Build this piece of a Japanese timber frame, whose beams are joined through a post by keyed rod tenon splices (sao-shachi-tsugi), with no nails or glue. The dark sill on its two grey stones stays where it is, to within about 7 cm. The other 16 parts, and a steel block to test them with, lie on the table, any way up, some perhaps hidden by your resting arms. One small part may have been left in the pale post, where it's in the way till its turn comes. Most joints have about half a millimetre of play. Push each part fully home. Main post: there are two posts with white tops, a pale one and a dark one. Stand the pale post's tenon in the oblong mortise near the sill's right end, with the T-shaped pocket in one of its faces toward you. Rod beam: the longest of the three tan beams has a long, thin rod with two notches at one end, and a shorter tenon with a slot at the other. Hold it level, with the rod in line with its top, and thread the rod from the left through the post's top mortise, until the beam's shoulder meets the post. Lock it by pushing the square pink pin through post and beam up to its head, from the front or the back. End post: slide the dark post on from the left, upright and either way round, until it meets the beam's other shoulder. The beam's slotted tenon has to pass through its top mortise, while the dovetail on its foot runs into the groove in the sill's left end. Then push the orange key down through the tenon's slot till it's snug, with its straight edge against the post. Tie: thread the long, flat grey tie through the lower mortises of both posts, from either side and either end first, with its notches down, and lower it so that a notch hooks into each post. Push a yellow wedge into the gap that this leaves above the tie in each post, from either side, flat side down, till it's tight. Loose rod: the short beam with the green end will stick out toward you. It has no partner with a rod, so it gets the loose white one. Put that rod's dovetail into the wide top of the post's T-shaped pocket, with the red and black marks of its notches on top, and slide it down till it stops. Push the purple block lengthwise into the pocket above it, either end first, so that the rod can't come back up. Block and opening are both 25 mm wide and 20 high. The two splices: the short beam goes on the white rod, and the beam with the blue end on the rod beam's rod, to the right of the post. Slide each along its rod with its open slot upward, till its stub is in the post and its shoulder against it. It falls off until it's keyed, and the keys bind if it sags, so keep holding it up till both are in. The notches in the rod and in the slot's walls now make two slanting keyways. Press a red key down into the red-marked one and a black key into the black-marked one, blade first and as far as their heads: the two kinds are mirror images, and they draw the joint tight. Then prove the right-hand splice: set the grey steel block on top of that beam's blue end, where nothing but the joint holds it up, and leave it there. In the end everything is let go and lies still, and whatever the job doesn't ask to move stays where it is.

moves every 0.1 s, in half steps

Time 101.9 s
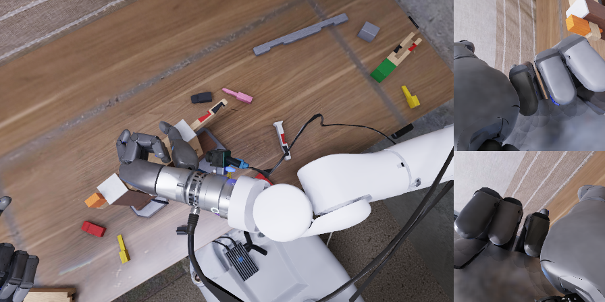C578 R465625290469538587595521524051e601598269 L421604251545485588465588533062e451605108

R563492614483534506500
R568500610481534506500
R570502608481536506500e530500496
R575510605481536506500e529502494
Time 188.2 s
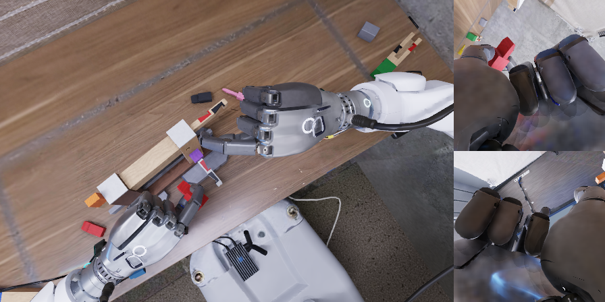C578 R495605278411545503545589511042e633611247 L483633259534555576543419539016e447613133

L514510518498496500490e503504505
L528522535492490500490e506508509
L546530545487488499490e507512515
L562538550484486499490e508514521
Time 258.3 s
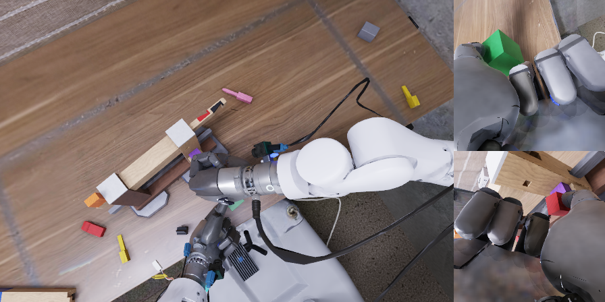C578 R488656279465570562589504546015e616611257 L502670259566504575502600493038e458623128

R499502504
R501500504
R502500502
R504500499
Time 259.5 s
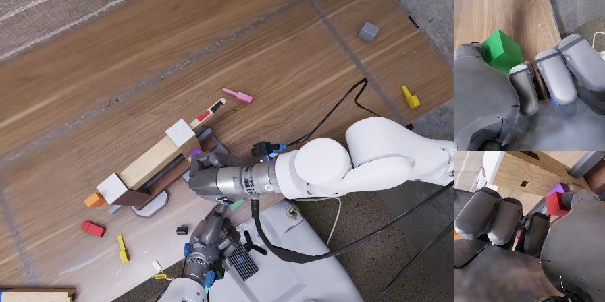C578 R487656280466570562589503545015e616611257 L502670259566504575502600493038e458623128

R504512497
R505514497
R505518497
R505518497
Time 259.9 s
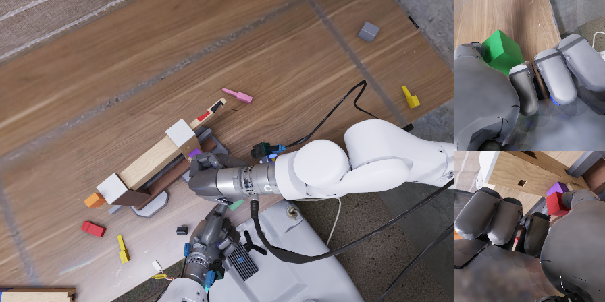C578 R487658280466570563589503545015e616612257 L502670259566504575502600493038e458623128

R505516497
R505514497
R505514497
R505514497
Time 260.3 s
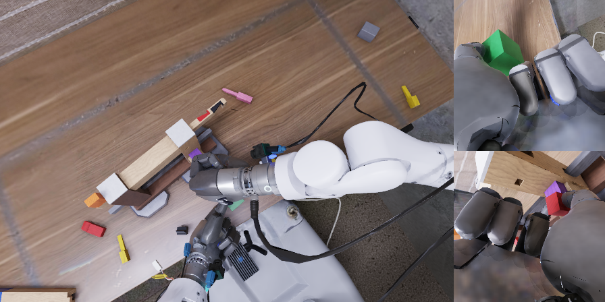C578 R487659280466570563589503545015e616612256 L502670259566504575502600493038e458623128

R505514497
R505514497
R505516497
R505516497
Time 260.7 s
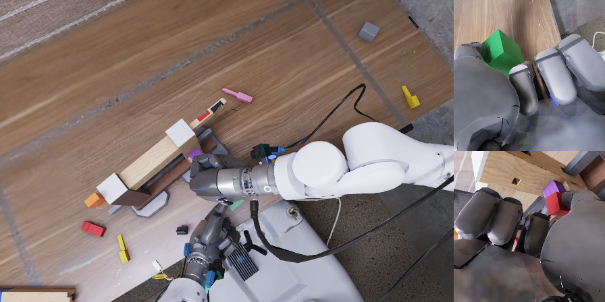C578 R487660279466570563589503545015e616612256 L502670259566504575502600493038e458623128

R505516497
R505516497
R505518497
R507522496497500495490
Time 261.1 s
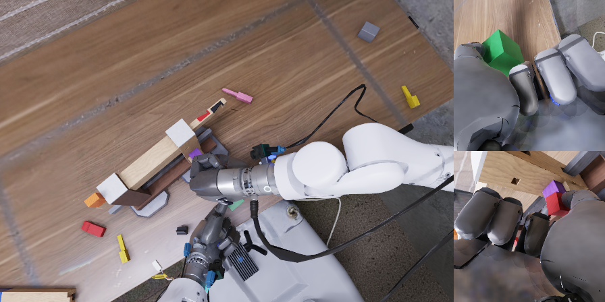C578 R487660280465570563589503545015e616612256 L502670259566504575502600493038e458623128

R500500500500500500490
hold
hold
hold
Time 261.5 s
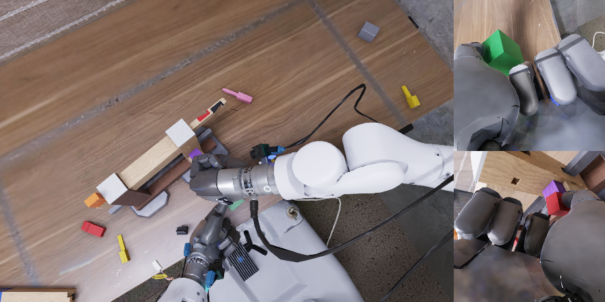C578 R487660280465570563589503545015e616612256 L502670259566504575502600493038e458623128

hold
R500502498500500500528 L500498500500500500527
R500502498500500500528 L500498500500500500527
R500502498500500500521 L500498500500500500523
L507504496
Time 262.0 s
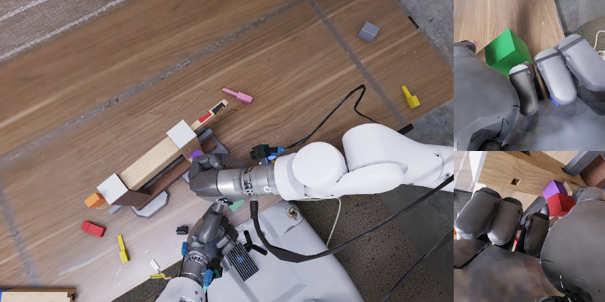C578 R487660279465570563589503545038e616612256 L500669260565503576502600494059e457623128

L509506494
L509504494
L507502496
L505502497
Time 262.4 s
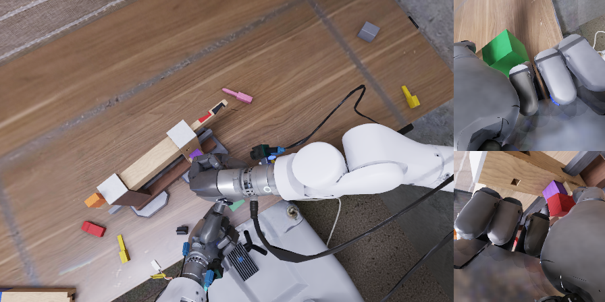C578 R487660279466570563589503545038e616612256 L501670259566504575502600493059e457622127

hold
R507472492 L495500477
R511444483 L489496457
R517432494494502509500 L481498449
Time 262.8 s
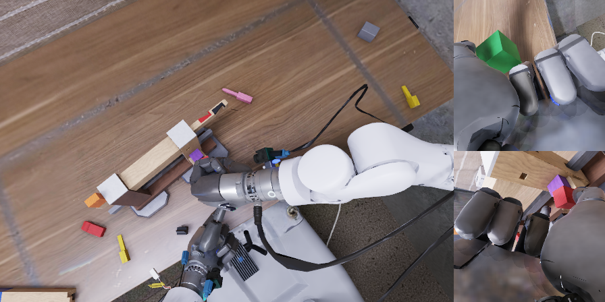C578 R489655276465571561589505545038e618611256 L500669254566503575502600493059e456620123

R525438511487504517500 L480498451
R533466532480508523506 L484500462
R531484539477510527506 L488500472
R542498553470514531500 L493498487
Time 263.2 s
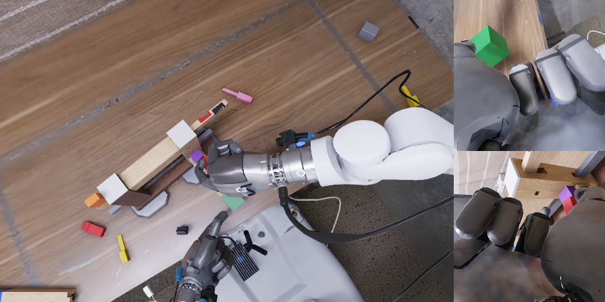C578 R494648281455573551588527539043e630607253 L498669247566504575502600493059e455616117

R547502558464516534500 L495498497
R554504571461522537500 L496496501
R558504572457526540500 L496496501
R560506573457528538500 L496498503
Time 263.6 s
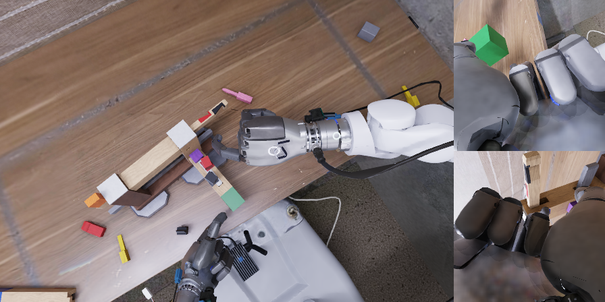C578 R503647292440571537579560514043e640606245 L498669247566504575502600493059e455615116

R560508573458530535500
R558506572458532533500
R555504568456534534500
R555502566458536531500
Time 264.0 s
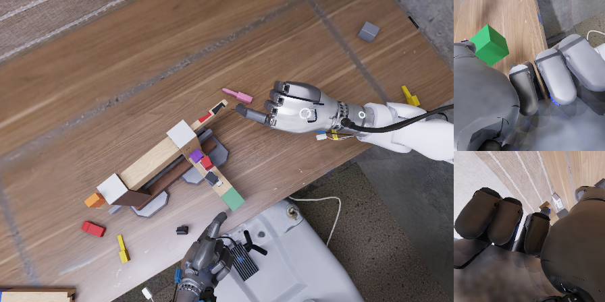C578 R513647305430565530561576476043e643609239 L498669247566504575502600493059e454615116

R554502564457536529500 Le492492502
R554500562457538527500 Le492492502
R552498563456540525500
R552496561455540522500
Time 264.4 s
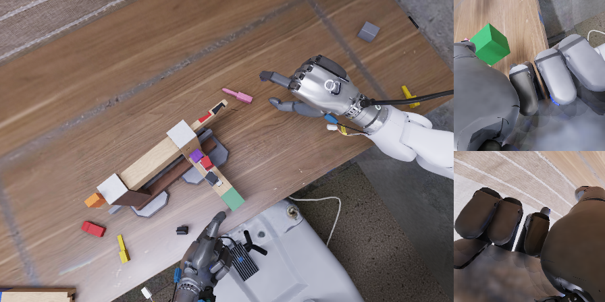C578 R524648317426561529534570437043e644614231 L497669247566504575502600493059e454615116

R549492559457540521500
R549488559459542519500
R549488559456544515500
R540488555458544513500
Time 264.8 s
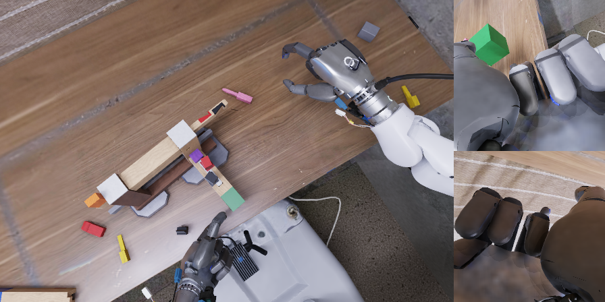C578 R534649329429563531503547412043e643619224 L498669247566504575502600493059e454615116

R531488551459544511500
R490516520461540508500
R453536498465536507500
R411564466466528505500
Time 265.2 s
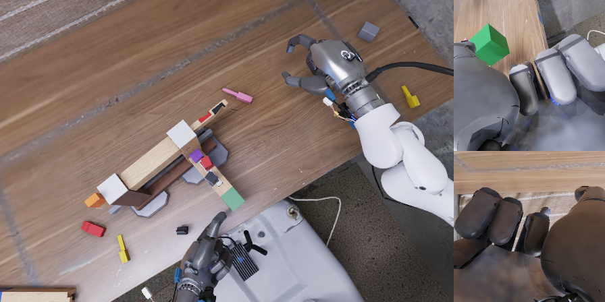C578 R533655333436570533474522406043e630628223 L498669247566504575502600493059e454615116

R399574458470524504500
R392576451474520503500
R400582453473520499500
R423566465479514498500
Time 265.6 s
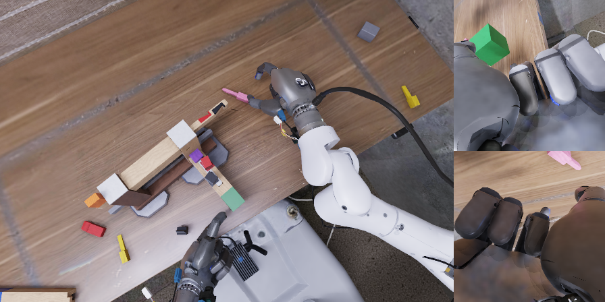C578 R514670325440575529460504409043e608636224 L498669247566504575502600493059e454615116

R448550478487508499500
R476534493494506499500
R485524495
R492510500
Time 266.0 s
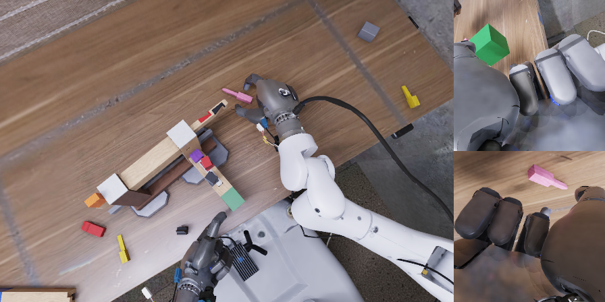C578 R509677323442576528456500410043e600637223 L498669247566504575502600493059e454615116

R496502501
R496498503
R496498503
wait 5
R504522520
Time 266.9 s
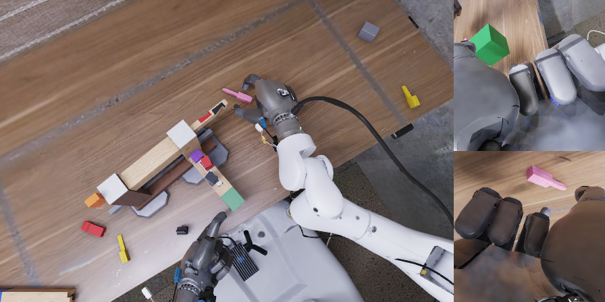C578 R508678323441576528457500410043e599637224 L498669247566504575502600493059e454615116

R506544540
R514554548
R507552533500504498489
R498552519500504498489
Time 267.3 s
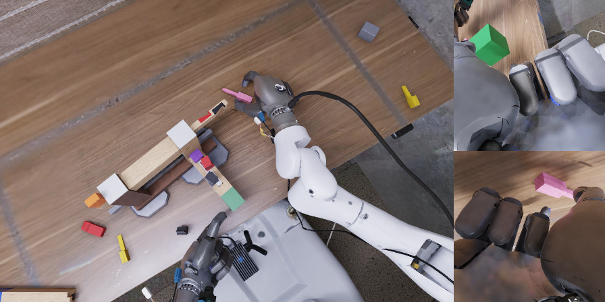C578 R508687330442576529456500410037e597636225 L498669247566504575502600493059e454615116

R495540505500500500495
R501522504
R505508505500502498467
R504504501500502498467
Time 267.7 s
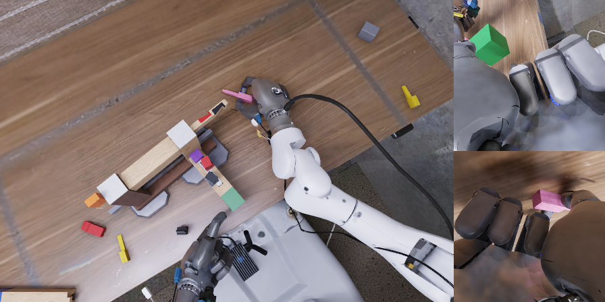C578 R508691330442576529456500410012e595636225 L498669247566504575502600493059e454615116

R502500502500500500491
R500500500500500500490
R500500500500500500490
R502478500
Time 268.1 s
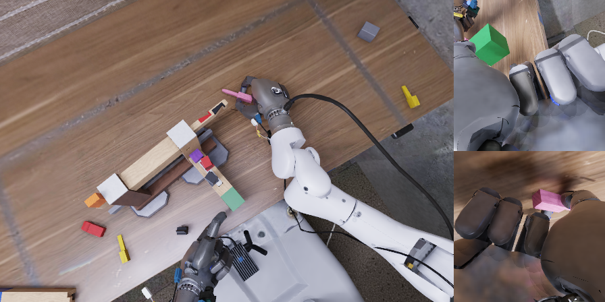C578 R508691330442577528456500410012e595636225 L498669247566504575502600493059e454615116

R502456500
R498440500
R496438501
R496460501
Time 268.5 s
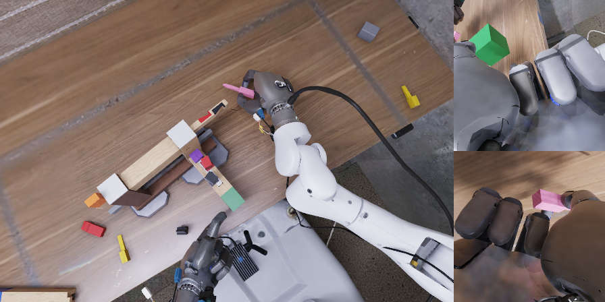C578 R508681330442577529456500410012e596636226 L498669247566504575502600493059e454615116

R496482501
hold
hold
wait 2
R523470503493488506490 L476482495501504514469
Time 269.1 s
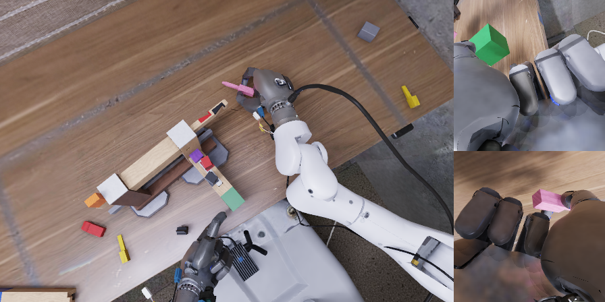C578 R508680330441576526458498409012e599635228 L497669247566505575501600493051e453613116

R547440509484478510490 L452464487499510527469
R572402520481472514490 L424454487500514541488
R569386516475464517490 L412456488500514549500
R571382510471460516490 L401466486499514555500
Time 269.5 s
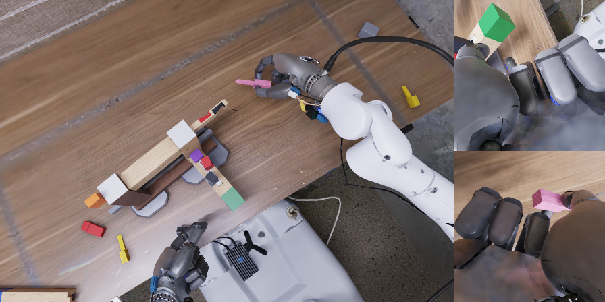C578 R519665328431572494483475405012e618628235 L484662243569524568473596493028e445603116

R573380509468460515490 L398474482498516558500
R561384499464460514490 L396492481496514560500
R555394499460464513490 L396504481496510560500
R536408488457468511490 L408522478495508556500
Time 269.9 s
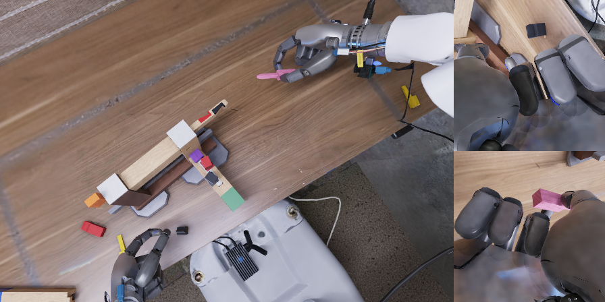C578 R529645323433557453514447416012e626615247 L463661240558553562435576495028e441594117

R525420483459470509490 L416536479495506552500
R509438474462476506490 L441540482494504538500e513526495
R500454471464482503490e488446550 L460536484495502526500e517536494
R488464464464484503490e492450540 L475528489497498517500
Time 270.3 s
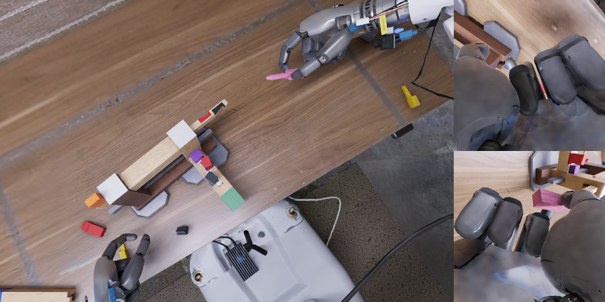C578 R530633317440539431529430435012e623606257 L451667238545567559418558496028e442597116

R488474462465486501490 L482522492499498513500
R469478441458488503490 L493514495
R456476427450490506490 L497508496
R441484412446494507490 L500504498e515524495
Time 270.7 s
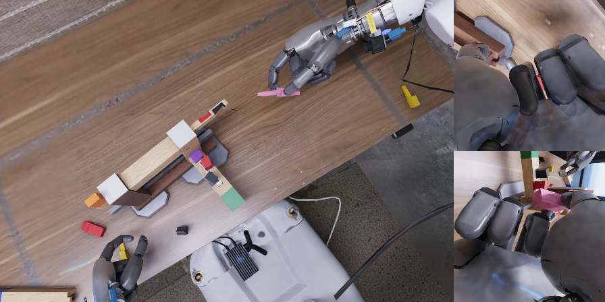C578 R524626303446510417537414466012e619601263 L449669237540570559415553495028e443599116

R435496405446500505490 Le519530494
R423502398448504507490e490534484
R421508398453506508490e495540475
R422520402458510507490 L496502499
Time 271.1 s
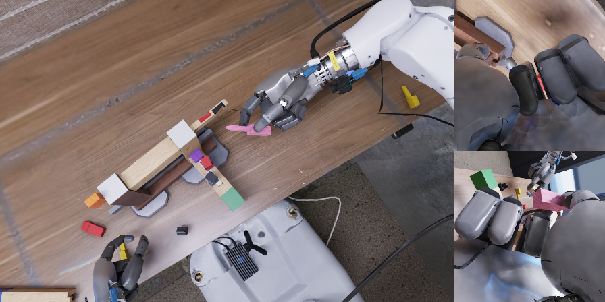C578 R508626284443477421541409496012e616608259 L449669237541570559416553495028e445602115

R417522399461512508490 L498502498
R418522403465514509490 Le518526496
R420522411469516509490 Le520528496
R436520430475514507490
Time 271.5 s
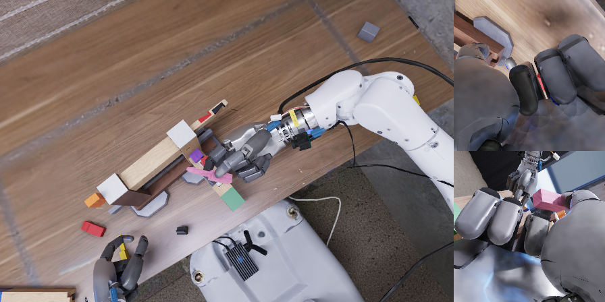C578 R492631265438457435547413514012e611623246 L449669237541570559416553495028e447604115

R450516447483512506490
R468510472491510504490
R477504478493506504490
R488502492 Le514520499
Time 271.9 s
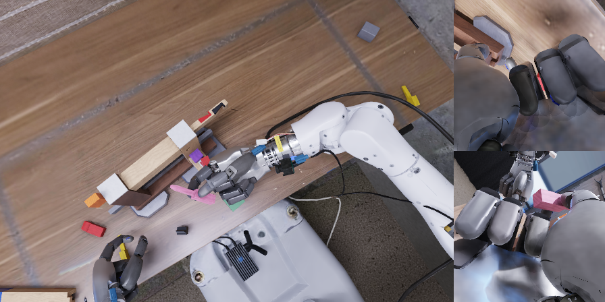C578 R485634259436451442549415517012e607630238 L449669236540570559415553495028e447605114

R496498499 Le512518499
R499498504
R499498504
hold
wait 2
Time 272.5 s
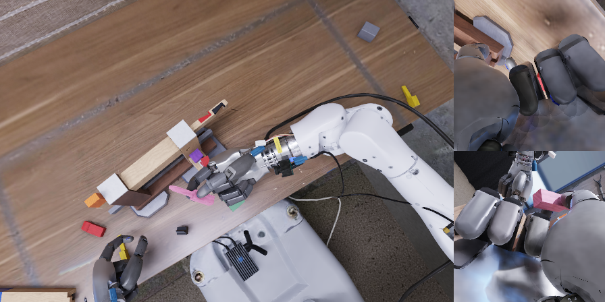C578 R485634259435450442550415517012e607630237 L449669236540570559415553495028e448607114

hold
hold
L458498494501498512500
L416498489499496525500
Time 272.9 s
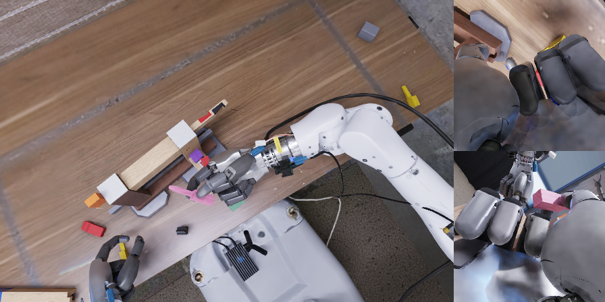C578 R485634259435450442550415517012e607630237 L444669236536572559413548495028e448606113

L382496482499494535500
L375496477500494541500e501486484
L374492473499494545500e507494482
L380490472497492544500
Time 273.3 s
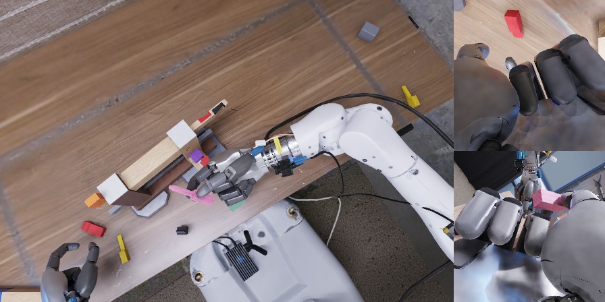C578 R485634259435450442550415517012e607630237 L419666233510579561402520491028e447602111

L380478474498496547500
L380468474497498554500
L392456474496500560500e508506490
L405452477494502560500e514516491
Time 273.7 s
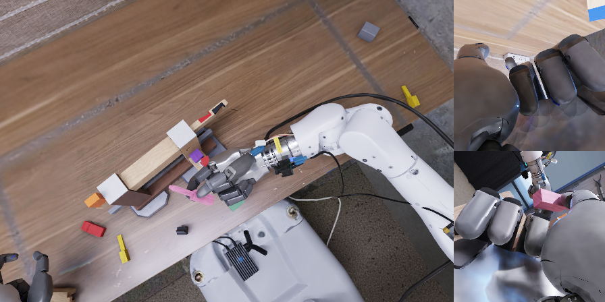C578 R485634259435450442550415517012e607630237 L397657230481577561402483491028e447600110

L433450481496502558500
L446442487495506562500
L478438501495510562500
L495434507493512563500e510516500
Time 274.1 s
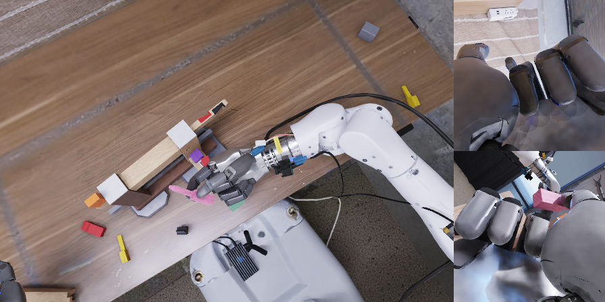C578 R485634259435450442550415517012e607630237 L386641228448560561423437497028e447601110

L528442517492516561500e516526499
L544454515494516559500
L572466524493520557500
L590466530491522557500
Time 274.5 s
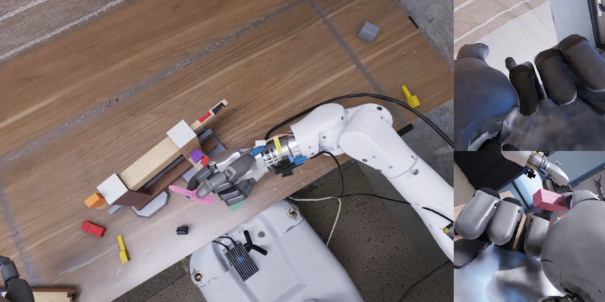C578 R485634259435450442550415517012e607630237 L398629233435536567458410508028e449605110

L607478533493524553500e517528503
L614490529494524550500e521532502
L618508524493522544500
L621516522492522540500
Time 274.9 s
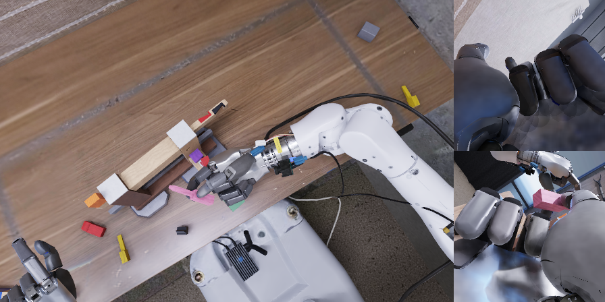C578 R485634259435450442550415517012e607630237 L422625239438515577496401516028e452610111

L623518521494522538500
L623524519495522536500e524530505
L624530515494522532500e527532503
L619536510494520530500
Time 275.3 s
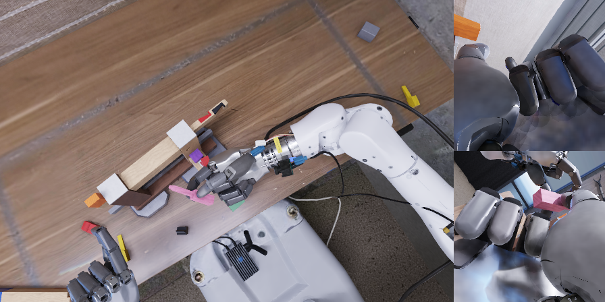C578 R485634259435450442550415517012e607630237 L448628242450502586525405517028e455614113

L618540506494522530500
L620544506496522527500
L617546502496522527500
L616548500495522526500
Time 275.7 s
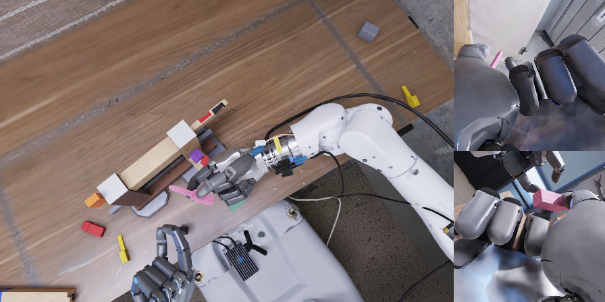C578 R485634259435450442550415517012e607630237 L473636243465495593548413514028e457618115

L590540500496516519500
L567530498499512515500
L543520499500508510500
L529516500499506506500
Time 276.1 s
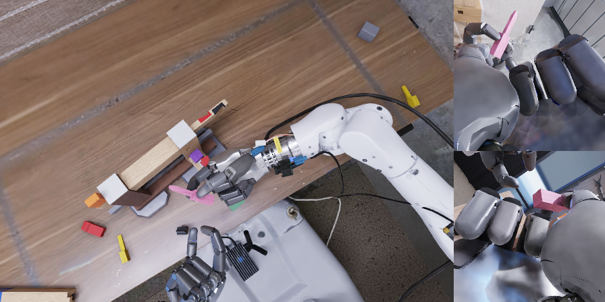C578 R485634259435450442550415517012e607630237 L486642242473493596557418510028e459620117

L513508501
L504504501
hold
hold
L511480534498498498500
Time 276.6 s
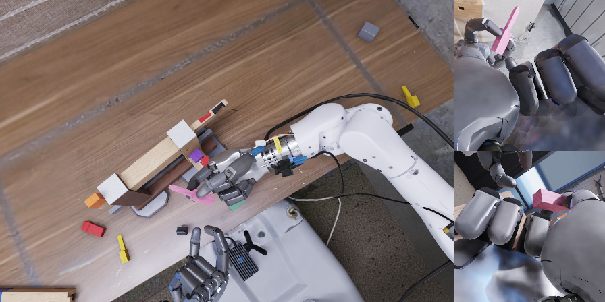C578 R485634259435450442550415517012e607630237 L487642243473494596558419511028e459621117

L522458567497498496500
L519460559
L505482536
L501500522
